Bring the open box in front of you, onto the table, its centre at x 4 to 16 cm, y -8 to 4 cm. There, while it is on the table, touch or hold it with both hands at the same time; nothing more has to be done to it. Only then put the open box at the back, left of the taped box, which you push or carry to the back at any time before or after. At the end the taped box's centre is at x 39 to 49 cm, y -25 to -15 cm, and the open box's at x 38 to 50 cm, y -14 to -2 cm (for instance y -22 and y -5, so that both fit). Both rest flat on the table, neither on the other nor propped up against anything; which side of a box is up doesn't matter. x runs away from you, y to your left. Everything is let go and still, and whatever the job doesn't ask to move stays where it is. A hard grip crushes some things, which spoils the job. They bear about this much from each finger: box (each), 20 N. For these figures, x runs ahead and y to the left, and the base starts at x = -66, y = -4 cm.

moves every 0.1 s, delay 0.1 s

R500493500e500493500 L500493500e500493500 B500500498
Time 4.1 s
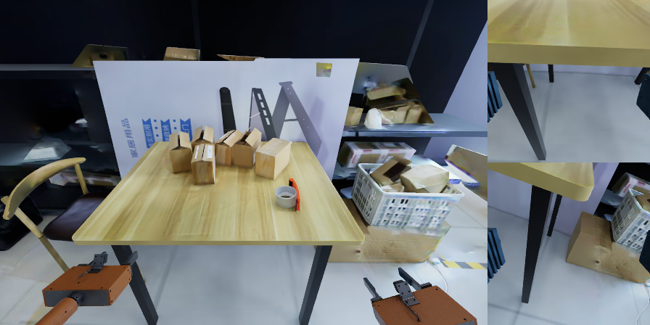C530 R596643338499532595595470511088e620644197 L403644356501536593600496500088e399656218 E500530

R502487500e500486500 L499484501e500486501
R502483500e500484501 L499481500e499484502
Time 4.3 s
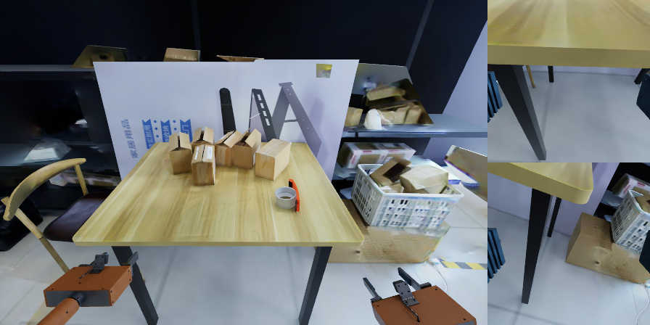C530 R596643338499532595595470512088e620644197 L403645356502537593600496500088e399656218 E500530

R502483501e499484501 L499481501e499484502
R502483501e499483500 L500480501e500482501
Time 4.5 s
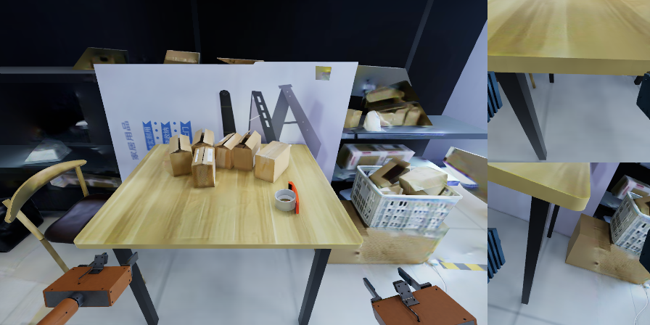C530 R596643338499532595595470512088e620644197 L403645355501537593600496500088e399656218 E500530

R502483500e499482500 L500480501e500482501
R502483500e500482500 L499481500e500482501
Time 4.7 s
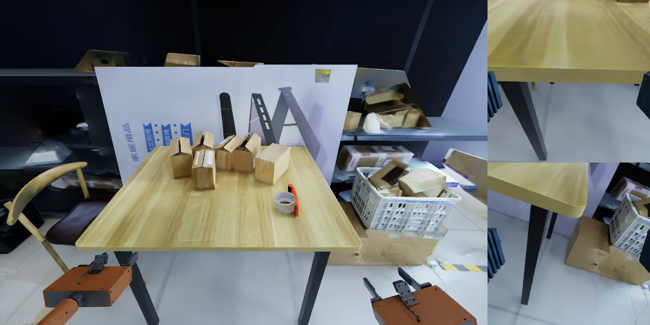C530 R596643338499532595595470512088e620644197 L403645355501537593600496500088e399656218 E500530

R502483501e500483500 L499480500e500482501
R502483501e499482500 L499480501e500482501
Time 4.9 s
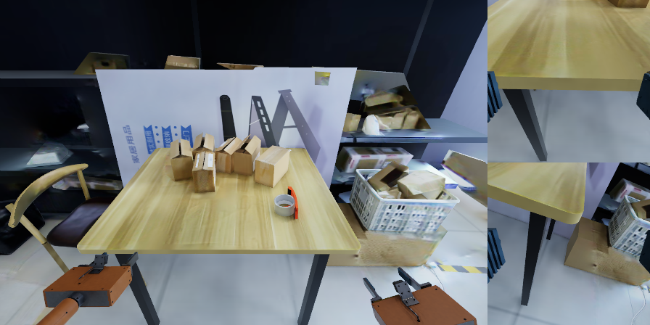C530 R596643338499532595595470512088e620644197 L403645355501537593600496500088e399656218 E500530

R502483500e499482500 L499480501e500482502
R502483500e500483500 L499481501e499483501
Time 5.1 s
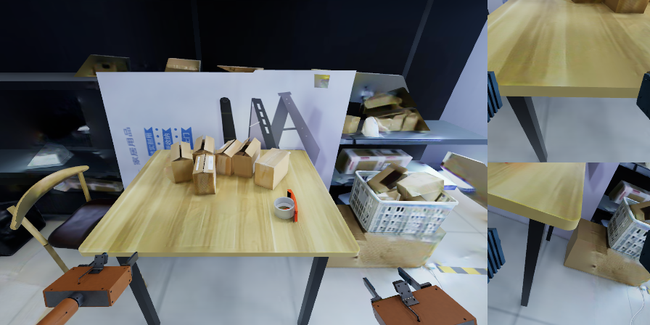C530 R596643338499532595595470512088e620644197 L403645355501537593600496500088e399656218 E500530

R502483501e500483500 L500481501e499483501
R502483501e499482500 L500480500e500482501
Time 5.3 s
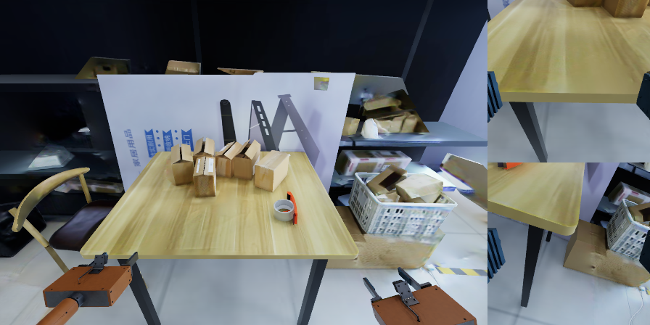C530 R596643338499532595595470512088e620644197 L403645355501537593600496500088e399656218 E500530

R502483500e499482499 L499480500e500482501
R502483500e499482499 L499481501e500482501
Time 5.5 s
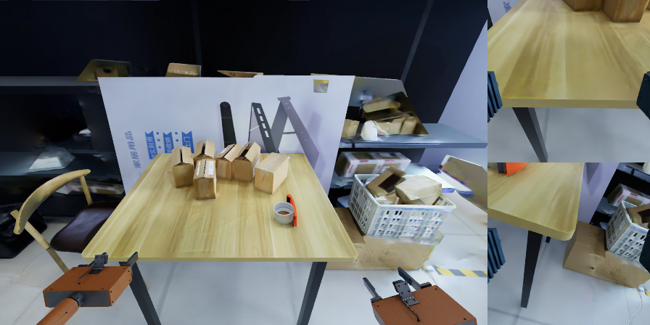C530 R596643338499532595595470512088e620644197 L403645355501537593600496500088e399656218 E500530

R502483501e500482500 L499481501e500482501
R502483501e500482500 L500480501e500483501
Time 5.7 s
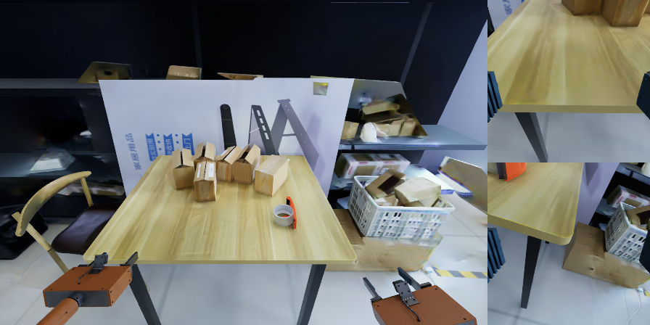C530 R596643338499532595595470512088e620644197 L403645355501537593600496500088e399656218 E500530

R502483500e499483500 L500480500e499483502
R502483500e499483499 L499480500e499483501
